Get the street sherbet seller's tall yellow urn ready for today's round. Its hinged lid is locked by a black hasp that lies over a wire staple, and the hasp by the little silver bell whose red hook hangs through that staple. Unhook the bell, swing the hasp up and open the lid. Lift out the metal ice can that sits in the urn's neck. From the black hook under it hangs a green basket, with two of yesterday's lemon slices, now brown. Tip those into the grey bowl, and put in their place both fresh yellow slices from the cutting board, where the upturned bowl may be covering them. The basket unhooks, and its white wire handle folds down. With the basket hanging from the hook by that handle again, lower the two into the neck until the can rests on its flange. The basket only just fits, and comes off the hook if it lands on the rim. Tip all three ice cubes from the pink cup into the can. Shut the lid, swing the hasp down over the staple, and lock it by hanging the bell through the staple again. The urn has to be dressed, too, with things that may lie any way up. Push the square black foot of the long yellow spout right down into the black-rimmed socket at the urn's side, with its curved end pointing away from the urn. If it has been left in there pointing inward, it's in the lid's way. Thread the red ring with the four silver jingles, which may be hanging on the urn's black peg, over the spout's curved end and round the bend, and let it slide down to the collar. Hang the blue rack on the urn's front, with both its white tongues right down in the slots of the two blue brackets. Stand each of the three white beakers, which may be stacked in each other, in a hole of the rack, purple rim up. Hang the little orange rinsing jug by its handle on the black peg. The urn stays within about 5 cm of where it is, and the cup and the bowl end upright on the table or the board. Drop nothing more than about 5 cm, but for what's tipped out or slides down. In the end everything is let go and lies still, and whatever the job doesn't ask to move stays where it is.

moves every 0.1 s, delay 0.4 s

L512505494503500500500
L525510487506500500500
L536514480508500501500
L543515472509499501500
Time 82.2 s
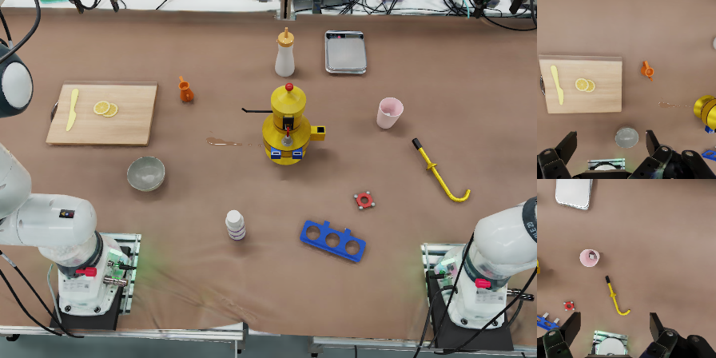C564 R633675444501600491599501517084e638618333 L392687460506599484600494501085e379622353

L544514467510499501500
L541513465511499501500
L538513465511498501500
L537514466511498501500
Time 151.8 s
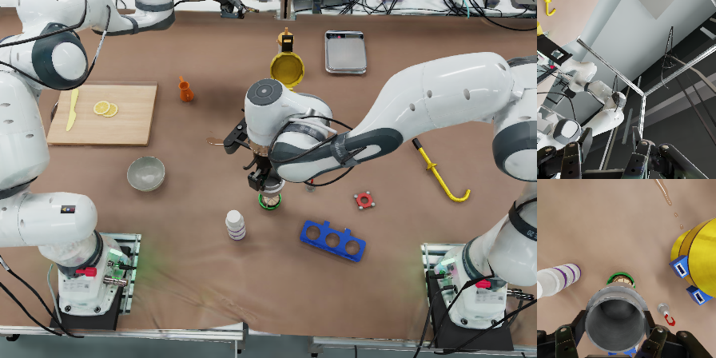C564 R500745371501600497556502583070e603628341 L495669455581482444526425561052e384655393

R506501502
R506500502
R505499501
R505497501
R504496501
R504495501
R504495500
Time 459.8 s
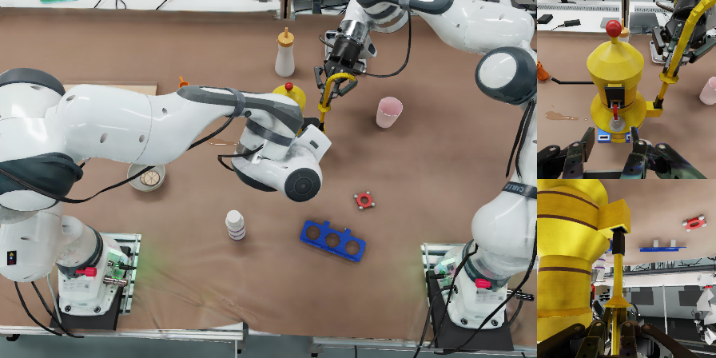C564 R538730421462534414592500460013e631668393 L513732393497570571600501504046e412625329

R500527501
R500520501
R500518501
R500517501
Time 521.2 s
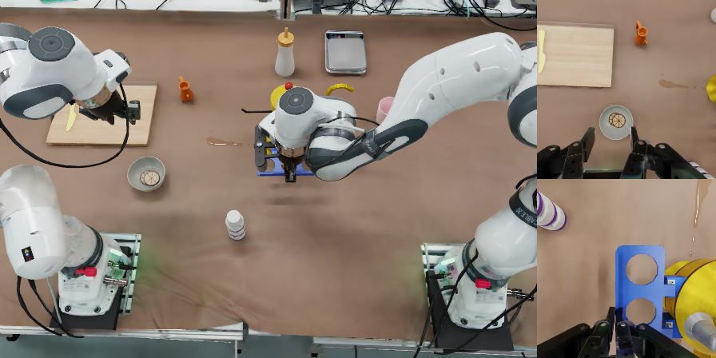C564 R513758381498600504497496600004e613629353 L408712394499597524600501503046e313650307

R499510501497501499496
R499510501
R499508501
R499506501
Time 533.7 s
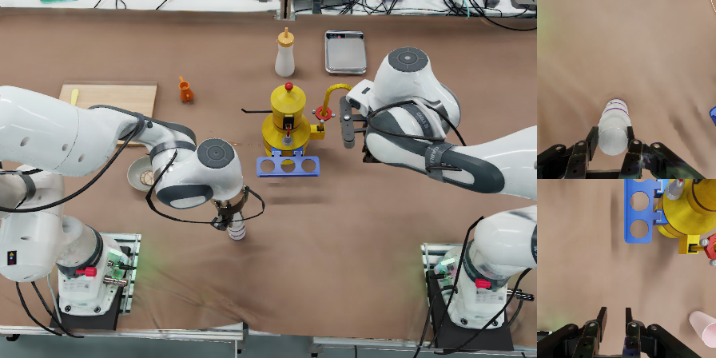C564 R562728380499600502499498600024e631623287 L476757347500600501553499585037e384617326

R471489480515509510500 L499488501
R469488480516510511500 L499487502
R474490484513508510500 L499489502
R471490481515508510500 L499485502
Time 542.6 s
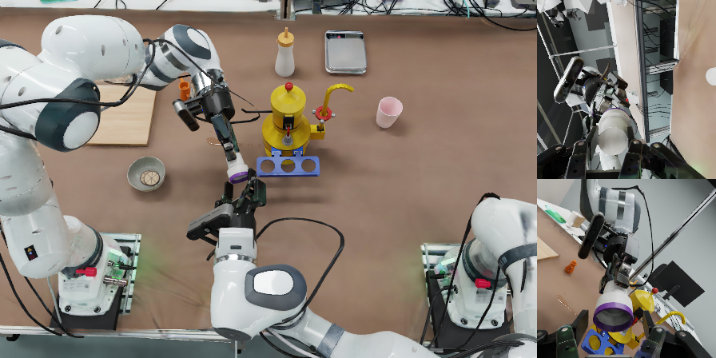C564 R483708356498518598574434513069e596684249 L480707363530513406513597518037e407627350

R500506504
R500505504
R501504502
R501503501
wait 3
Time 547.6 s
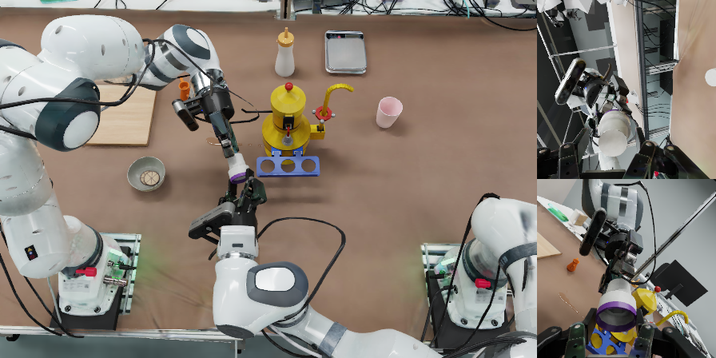C564 R484709356497520598574434516050e597682249 L480707363530513406513597518060e407627350

R502499495500498497490 L486493540
R504498487500496495490 L483492549
R507501491500491489490 L486497539500503501500
R511504497500487483490 L491503525500504501500
R515507507499484479490 L496506512499505502500
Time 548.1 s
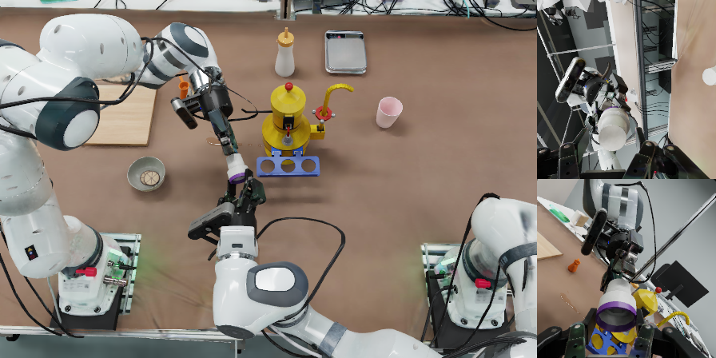C564 R483709356497520598574435516050e597682249 L479707366532514406513597519060e407627351

R518511513497484476490 L499506504499506501500
R519514515495484475490 L498505503499505501500
R518518514493484474490 L498504503500505501500
R517520512492483474490 L498504503500505501500
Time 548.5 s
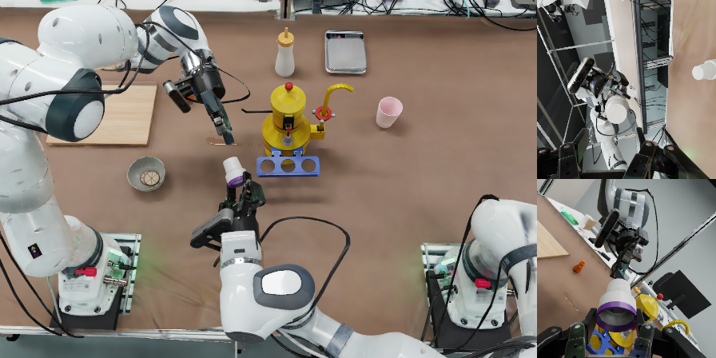C564 R483709354490519598566428521050e600682247 L476704376535514407514597520060e407629354

R517522510491483474490 L498504502500505501500
R517524509491483474490 L498504502500505501500
R516525508491483474490 L498504502499505501500
R515526507491483473490 L498504502499505501500
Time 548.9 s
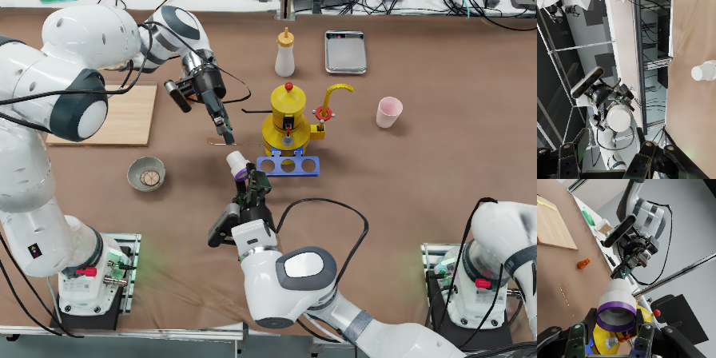C564 R486709360478519596545415527050e605678246 L476704376534514407513597519060e407629355

R515526506491482474490 L498504502499505501500
R514525506491482474490 L498504502500505501500
R514525506491482474490 L498504502500505501500
R513525505491482474490 L499505503500504501500
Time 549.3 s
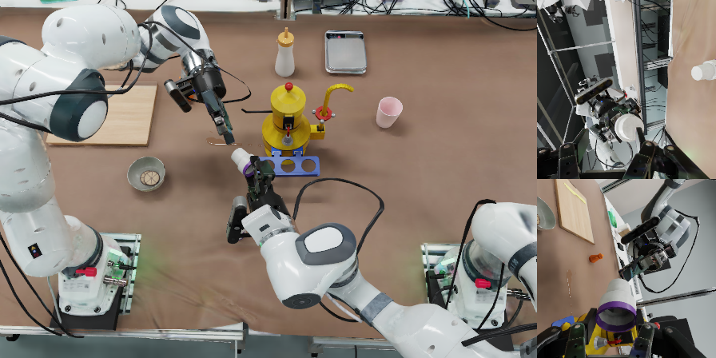C564 R489712365469527591519408534050e607668248 L476704376534514407513597519060e408629355

R511525505491482474490 L499504502500503501500
R510525505490482474490 L499504502500503500500
R508525506490482475490 L498503501
R507525506490481475490 L498503501
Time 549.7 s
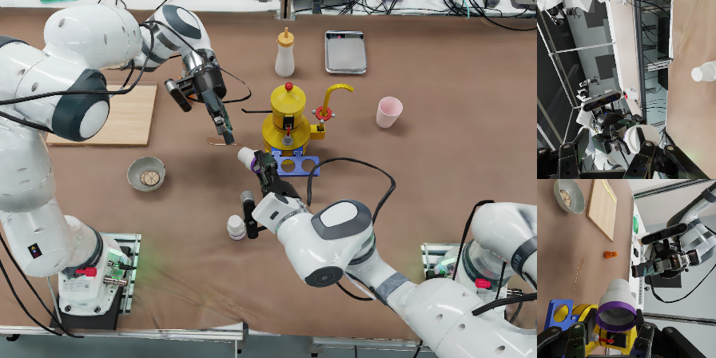C564 R493715370462537585490407536050e608658254 L476704376533514407513597519060e408630355

R506524507490481476490 L498503501
R505523506490481476490 L498503501
R505522506490481476490 L498503501
R504522505490481476490 L499503502
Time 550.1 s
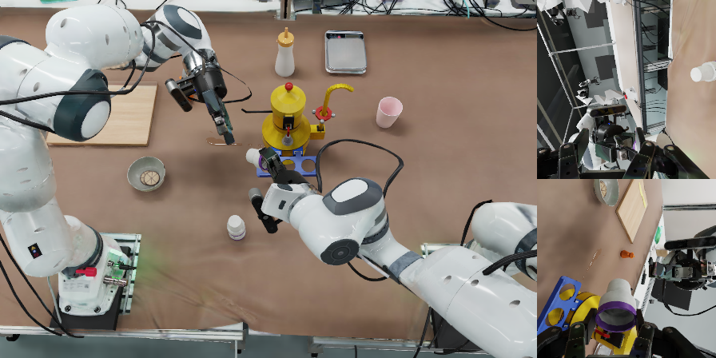C564 R498718373460548578462414534050e609646262 L476705376533514407513597519060e408630356

R504521505490481476490 L500502502
R503520505490481477490 L500501502
R501517505490481477490
R499515505491481477490
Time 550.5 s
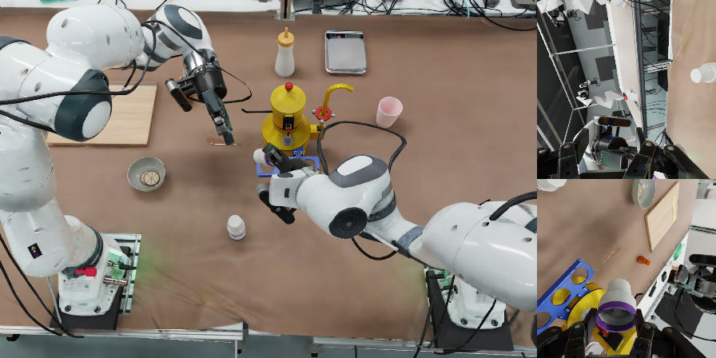C564 R502722378461559570438427527050e610634276 L476705376532514406513597519060e409630356

R498515504491480477490
R498515503491480478490
R498515503492480478490
R499516503492481478490
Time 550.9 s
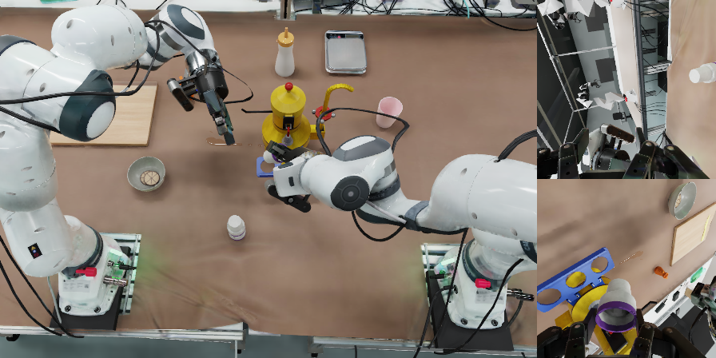C564 R506727383466571562418445518050e614624294 L476705377531514406513597519060e410631357

R499516503492481477490
R498516503492481477490
R498516503492481478490
R496520502491484481490
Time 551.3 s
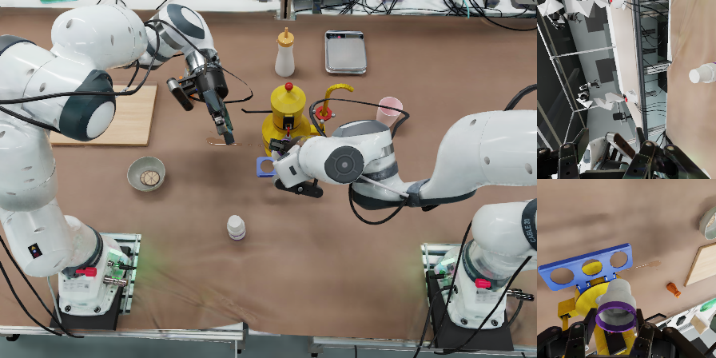C564 R510729387474580555406466504050e618619311 L476705377530514406514597519060e410631357

R495523500491487484490
R493523499492489488490
R490522497492492492490
R488520496493494496490
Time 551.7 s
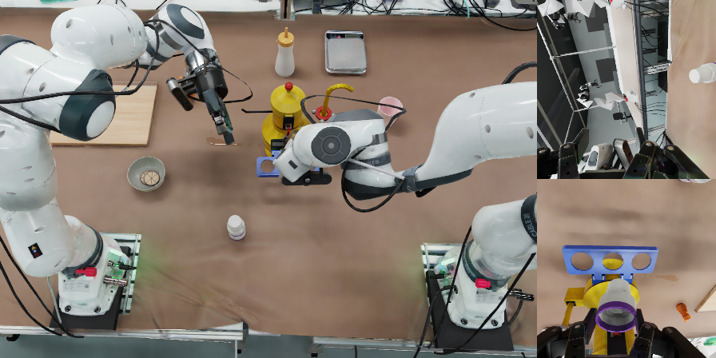C564 R513733391485585550401489488050e619619322 L476705377531514406514597519060e410631357

R488517496495496498490
R488515495496497499490
R489513495496498499490
R489513495496499499490
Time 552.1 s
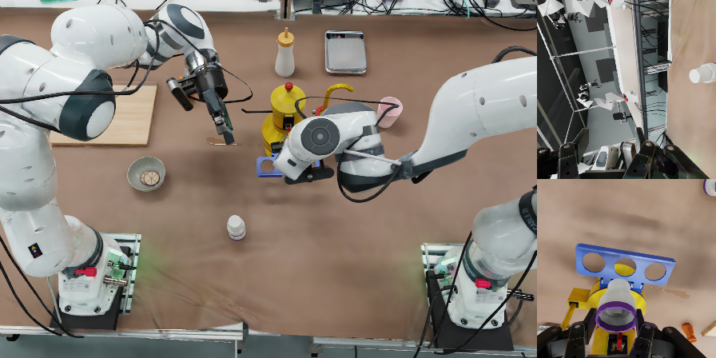C564 R515738393491589546402500480050e620620333 L476705377530514406514597519060e410631357

R489510496497500500490
R489508496497500500490
R489506496497500500490
R489505496497500500490
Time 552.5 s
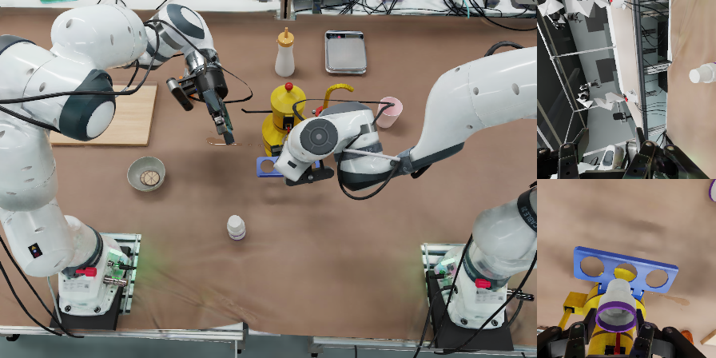C564 R515741393491589544403501477050e620622338 L476705377530514406514597519060e410631357

R489504496497500500490
R489504496497500500490
R490504496497501500490
R490505496497501500490
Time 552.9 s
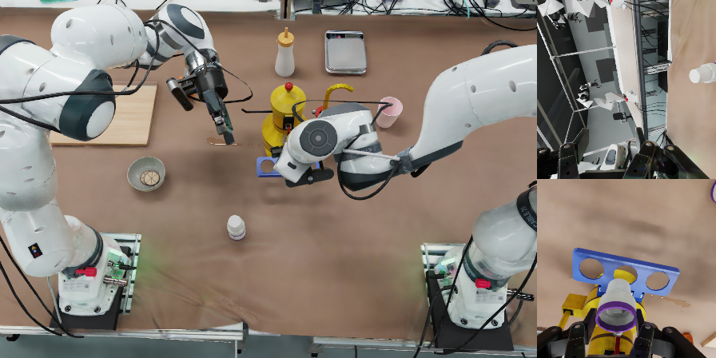C564 R515743393491589544403501477050e619622340 L476705377530514406514597519060e410631357

R490505496497500500490
R489505496497500500490
R489505496497500500490
R489505496497500500490
R490504496496500500490
R490504496496500500490
R490505496496500500490
R492506495496500500490
R493506495497500500490
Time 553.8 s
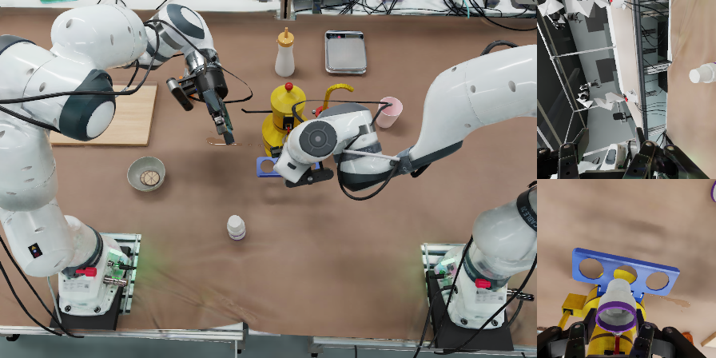C564 R514743393491589544403502477050e619622340 L476705377530514406514597519060e410631357

R493506495
R494505495
R494505495497500500490
R494505495497500500490
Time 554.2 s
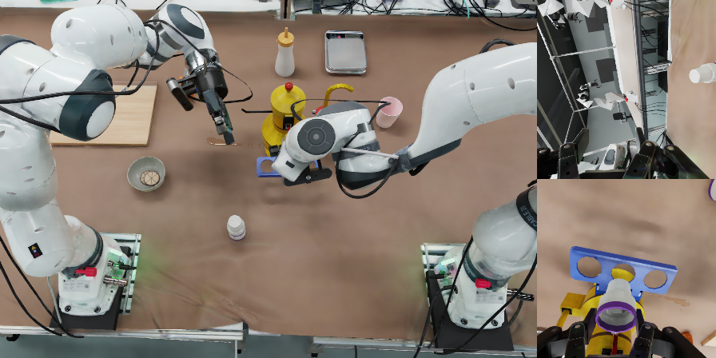C564 R514742393491589544403501477050e619622341 L476705377530514406514597519060e410631357

R494505495497500500490
R494505495497500500490
R494505495497500500490
R494505495
R495504496
R496502497
R498501498
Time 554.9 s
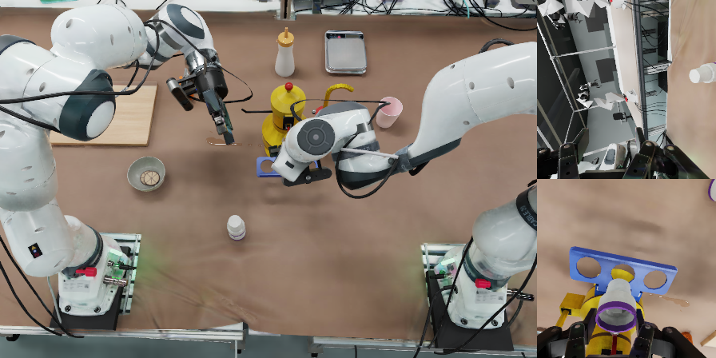C564 R513743393491590544403501477050e619623342 L476705377530514406514597519060e410631357

R499499498
R500499498
R500499499
hold
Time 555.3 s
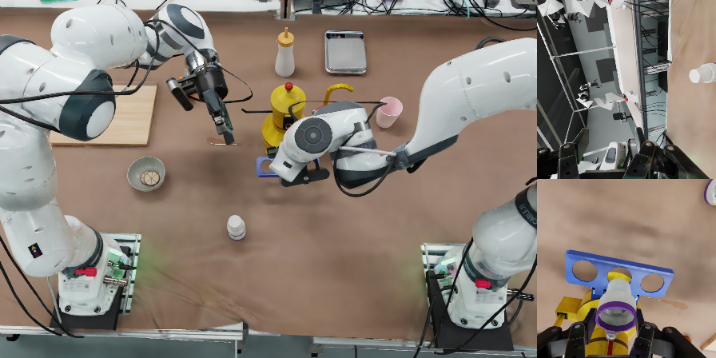C564 R512744392491591541403500477050e619624345 L476705377530514406514597519060e410631357

R500502498
R501505497502500500490
R501508496
R502510496503500500490
R503512496
R504513497503500499490
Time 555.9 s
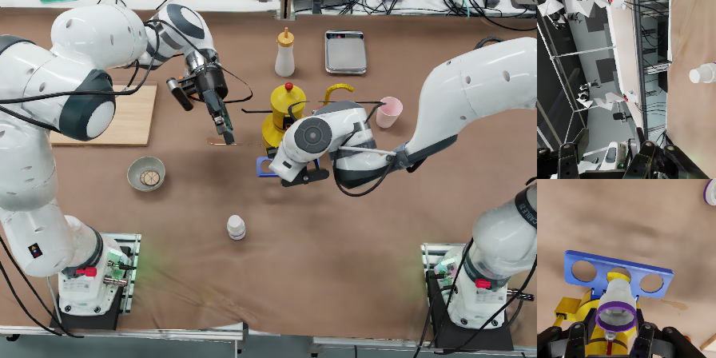C564 R512744392491590542403500477050e619624345 L476705377530514406514597519060e410631357

R505511497
R505508498
R505504498
R504502499
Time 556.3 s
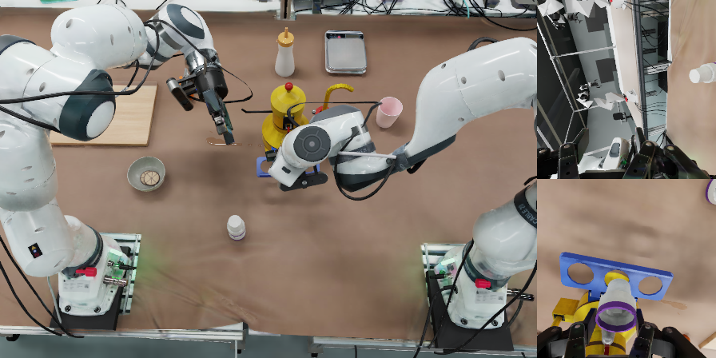C564 R511746391490589544403501477050e618625347 L476705377530514406514597519060e410631357

R504501500
R504501500
R504501500
R504501500
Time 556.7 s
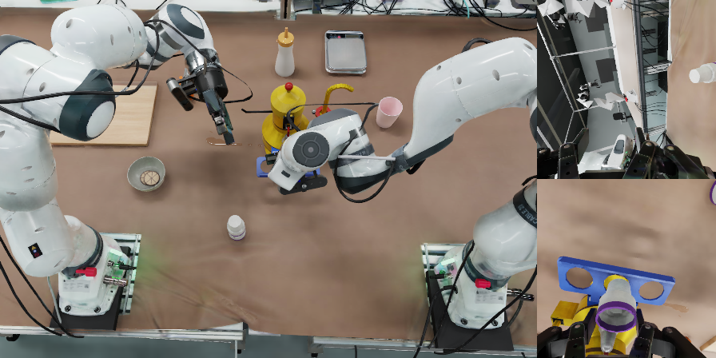C564 R511748391491589545403501477050e617626348 L476705377530514406514597519060e410631357

R504501500
R504501500
R504501499
R504500499
R503499499
R502499500
R501498500
R501498500
R501498500
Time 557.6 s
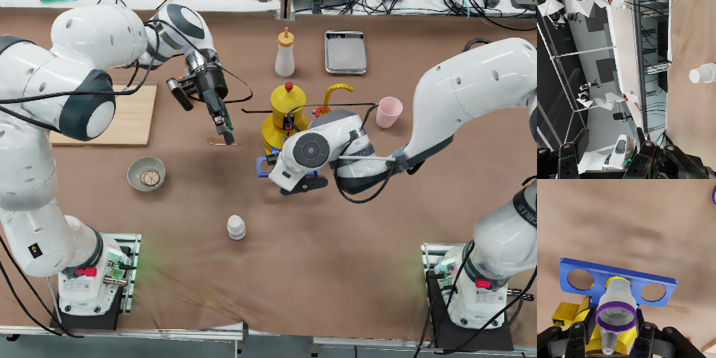C564 R512749391491589545403502477050e617626348 L476705377530514406514597519060e410631357

R502498501
R502498501
R502498501
R501498501
R501498500
R501498500
R501498500
R501498500
R501498500
R501498501
R501498501
R501498501
R501498501
R501498501
R501498501
R501498500
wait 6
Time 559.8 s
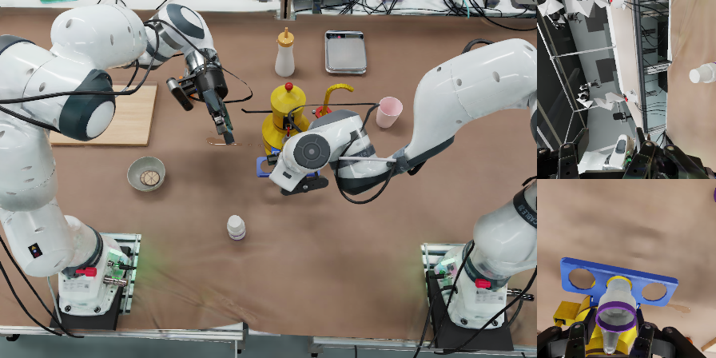C564 R512748391491588546403502477050e617625347 L476705377531514406514597519060e410631357

R500502500
R500504500
R500505500
R499507500
R499511500
R498514499
R498516499
R498515499
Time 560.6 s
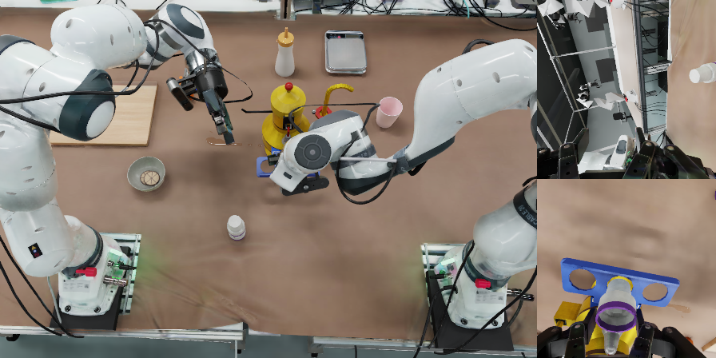C564 R513749391491588546403502477050e617625347 L476705377531514406514597519060e410631357

R498517499
R498519499
R498522499
R498523500497500499490
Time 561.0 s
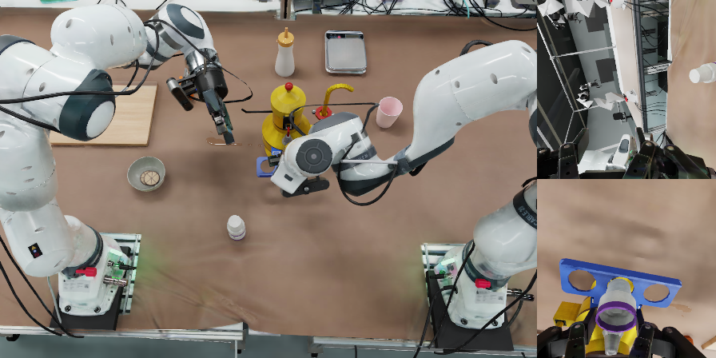C564 R513750391491587548403502477050e616625347 L476705377531514406514597519060e410631357

R498522500497500499490
R498519500497500499490
R498516500497500499490
R498514500497500499490
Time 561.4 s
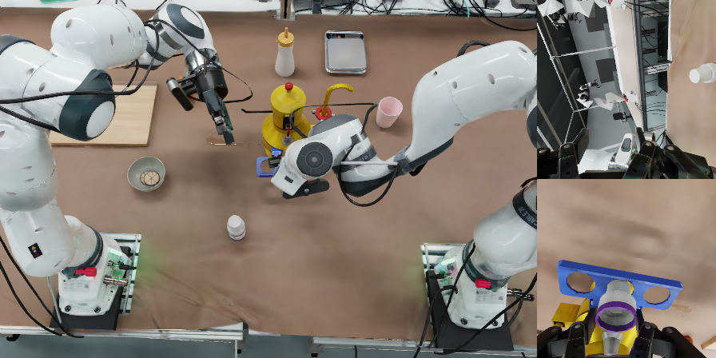C564 R513751391490587549403502477050e616626348 L476705377531514406514597519060e410631357

R498513500497500499490
R498513500497500499490
R498513500497500499490
R498513500497500499490
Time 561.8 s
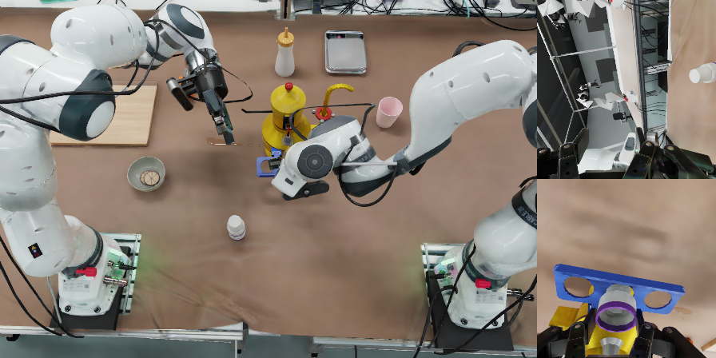C564 R513753391490587549403501477050e615627349 L476705377531514406514597519060e410631357

R498512500497501499490
R498510500497501499490
R498507500
R498503500
R499501499
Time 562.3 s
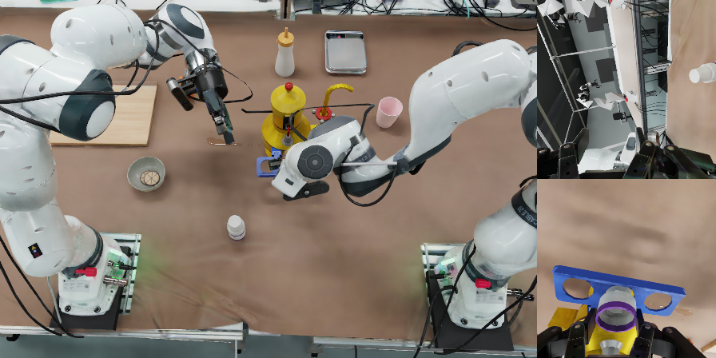C564 R513754391490587548403501476050e615627350 L476705377531514406514597519060e410631357

hold
hold
hold
hold
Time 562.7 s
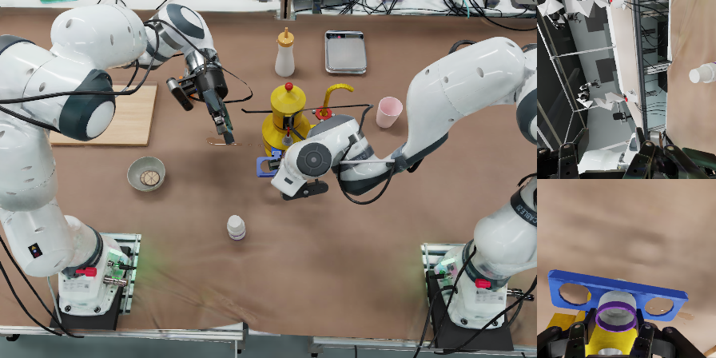C564 R513757391490588546403501477050e615628353 L476705377531514406514597519060e410631357

hold
hold
hold
hold
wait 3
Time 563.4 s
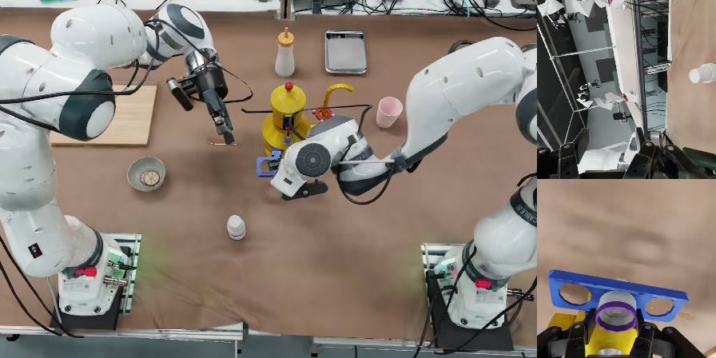C564 R513757391490588546403501477050e614629353 L476705377531514406514597519060e410631357

hold
R499499499499499500514 L500507495506504499500
R499499500499500500512 L500514490512509497500
R499500500499500500512 L500519485518513495500
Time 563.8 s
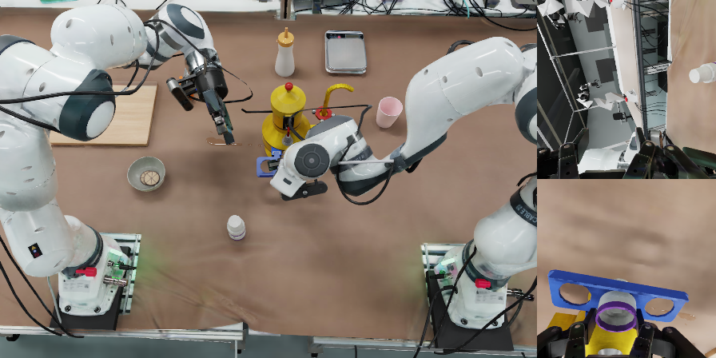C564 R513757391491588547403502478050e614629353 L476705377530514406514597519060e410631357

R499500500499500500509 L501520483521515493500
L501520482522515492500
L500520482522515492500
R501486493 L499519483520515492500
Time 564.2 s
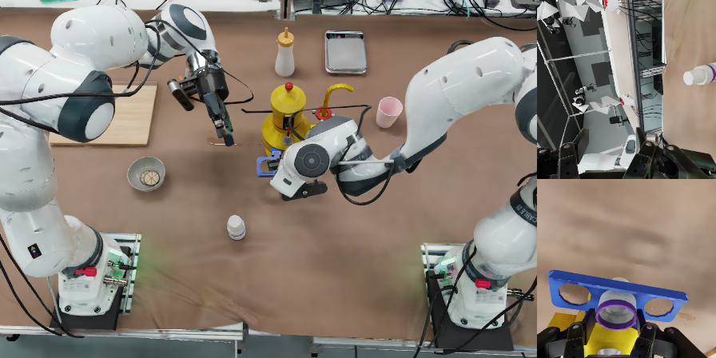C564 R513757391491588547403502477058e614629353 L476708376527520406515596524060e410631355

R503473486 L498518483518514493500
R505467485 L498514486514511493500
R520462491503499500500 L498514486513511494500
R535461496505500500500 L497515487513511494500
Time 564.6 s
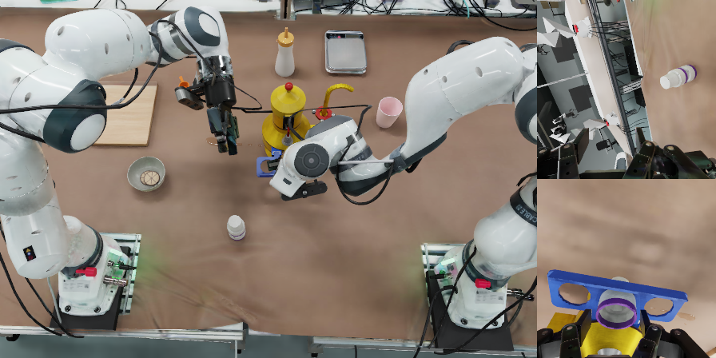C564 R512756391491588546403502478062e615629353 L476715371514540409525587542060e409628350

R546465499506500500500 L497514487513511494500
R557469506509500499500 L498514487513511494500
R563472513513501499500 L498513486513511494500
R565470517515502500500 L497513486513511494500
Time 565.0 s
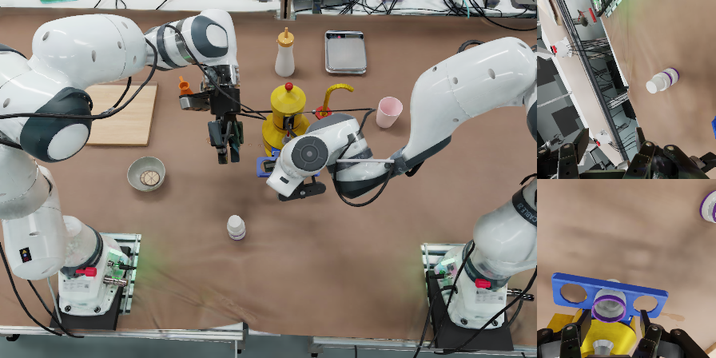C564 R511750385490591540403499477062e617626347 L476720367507554416534578553060e406625345

R548471517514502501500 L497509489509508496500
R544468514511502503500 L497508489509509496500
R543469510508501504500 L497510490511509495500
R548470508506501504500 L498513490513511495500
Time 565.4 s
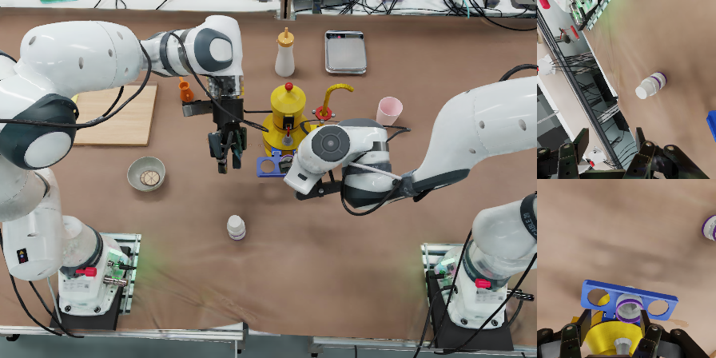C564 R522745381491593536403501475062e620619323 L476725365501565424543568559060e402623341

R538474507506500504500 L498509490509509496500
R540472506506500504500 L498508489509509496500
R542470505506501504500 L497510490510509496500
R549468504505501504500 L497512490513511495500
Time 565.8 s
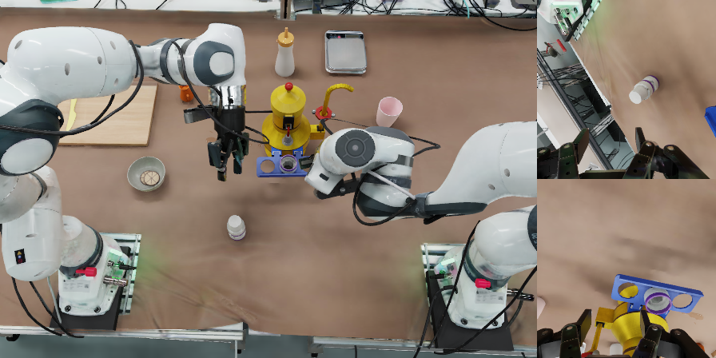C564 R535740383494591541403504476062e625619304 L476728362498573432550560563060e398621338

R540472504505501504500 L497508491509509496500
R542471502505501504500 L498508490509509496500
R545471501505501504500 L497509491510509496500
R551470500504501504500 L498512491513510496500
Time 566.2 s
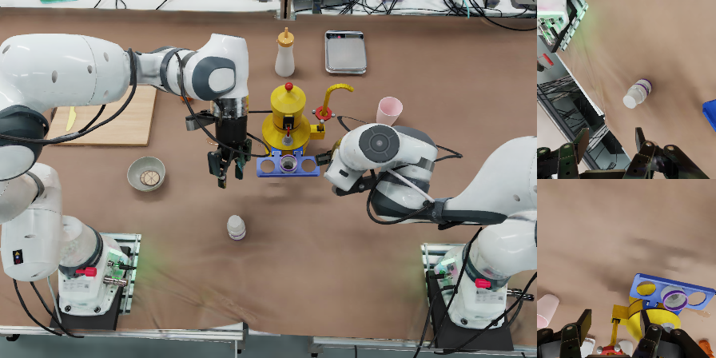C564 R544736383493591542403504476062e633620295 L476732360496580440557551565060e395619336

R540474500504500504500e555523468 L498508491509509496500
R527479499504500504500e544519475 L498510488512510496500
R515485498504500504500 L497513488515512495500
R509489499503500504500 L497517486519514495500
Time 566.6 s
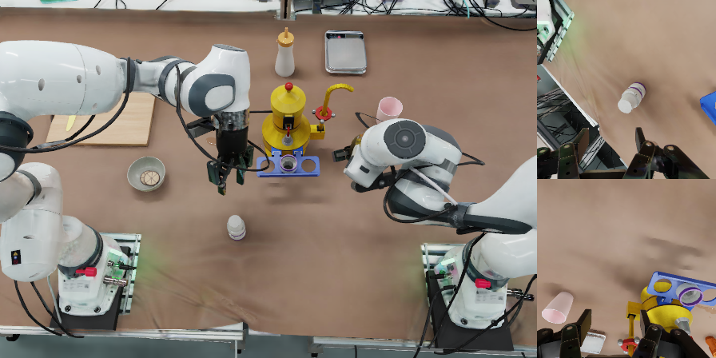C564 R555731384494590543403504477062e643622288 L476735358494586450563542565060e391618334

R507491501503500503500 L497518482520515495500
R507490502503500503500 L497512485514510496500
R506490502503500504500 L497510487513509497500
R506490502503500504500 L496509492512508497500
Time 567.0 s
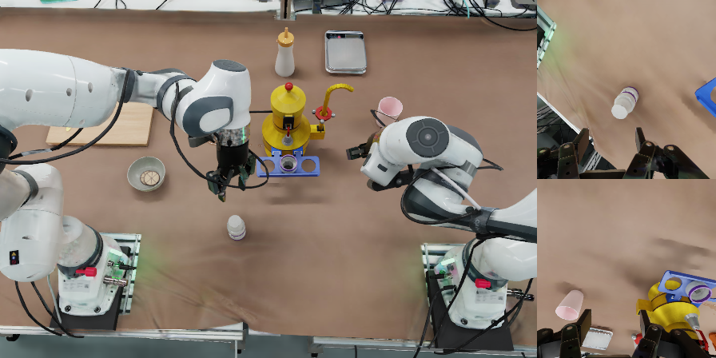C564 R562728383493590544403504477062e651626283 L477740355494593463572529563060e387617331

R506490502503500504500 L497510493512507497500
R506490502503500504500 L497507494509505498500
R506490502503500504500 L497506494508504499500
R505490501503500503500 L497504495508504499500
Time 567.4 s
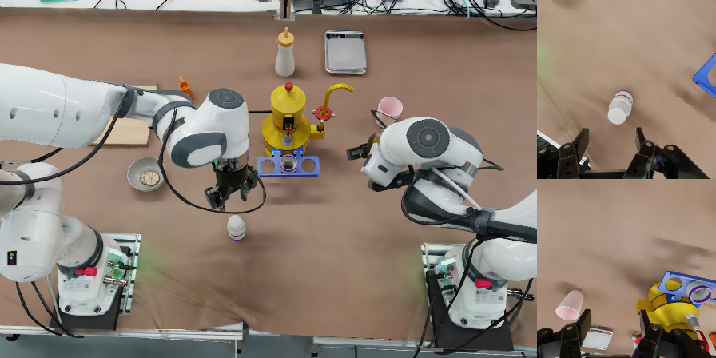C564 R562728383493590544403504477062e652626283 L477745350496598479581516557060e382617329

R503491501503500503500 L498504496508504499500
R502493501503500502500 L498505495508505499500
R501495501 L498506494508505499500
R500496502 L498505495507504499500
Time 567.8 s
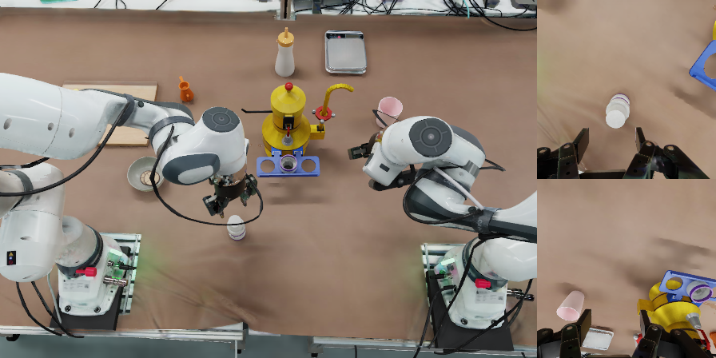C564 R563727383492590544403503477062e653626282 L476748349498599489585507553060e381617328

R499497502 L498502497504502500500
R499497502 L497500499
R499497502 L498498501
R499497502 L498498502
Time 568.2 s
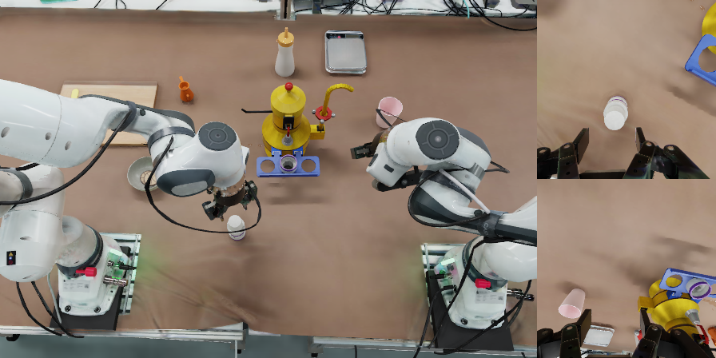C564 R564726383491589545403502477062e655627280 L477750347500600497588502548060e380617327

R499497502 L498498502
R499497502 L498498502
R499497502 L498498502
R499498501 L498498502
L498498502
L498498501
